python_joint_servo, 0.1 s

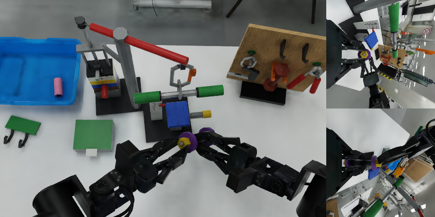R joints -10 -42 51 -77 14 -24 7, 389 -81 139, 51 74 -44, 79 -20 58, 19. L joints -10 41 -62 -100 42 -2 5, 359 -27 186, 57 -72 -40, -68 -68 26, 28. Camera 171 15 1012, 33 0 -94, 1 -100 0
right.servo_j([-0.181, -0.735, 0.882, -1.341, 0.239, -0.421, 0.127])
right.gripper.move(0.019)
left.servo_j([-0.167, 0.711, -1.082, -1.746, 0.738, -0.037, 0.084])
left.gripper.move(0.028)

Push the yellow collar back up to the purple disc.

right.servo_j([-0.184, -0.727, 0.887, -1.333, 0.239, -0.445, 0.128])
right.gripper.move(0.004)
left.servo_j([-0.170, 0.708, -1.084, -1.744, 0.737, -0.027, 0.089])
left.gripper.move(0.014)
